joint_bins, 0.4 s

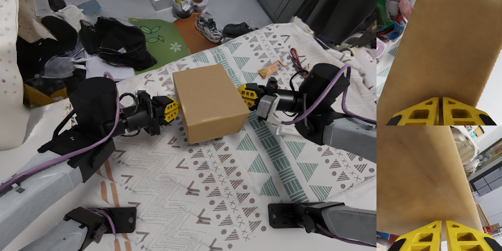R joints 10 96 42 36 -65 -68, 344 -97 164, 24 96 -13, 63 -5 77, 4. L joints -22 77 39 10 37 -107, 306 77 173, 42 -82 -38, 65 -2 76, 3. Camera 138 48 551, 29 -1 -96, -2 -100 1

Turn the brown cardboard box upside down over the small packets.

126 142 118 158 125 115 10 124 143 108 175 122 134 10
